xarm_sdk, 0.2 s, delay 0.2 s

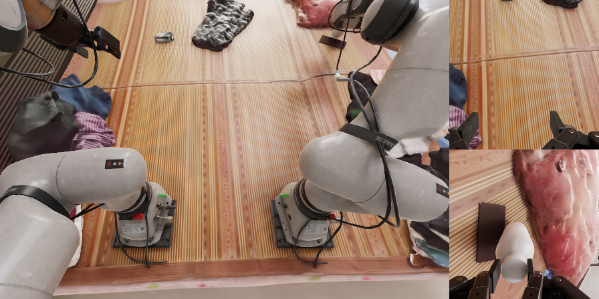R 850 -627 212, 64 -28 -72, 66 -28 69, 37. L 345 335 380, 45 -1 -89, -4 -100 0, 89. Camera -96 -6 712, 41 0 -91, 0 -100 0
right.set_servo_cartesian([849.5, -626.9, 211.5, 136.0, 0.5, 66.9])
right.set_gripper_position(356)
left.set_servo_cartesian([345.1, 334.8, 379.9, -179.7, -26.9, -2.4])
left.set_gripper_position(846)

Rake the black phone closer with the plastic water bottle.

right.set_servo_cartesian([817.6, -611.4, 213.4, 141.9, 0.4, 68.2])
right.set_gripper_position(0)
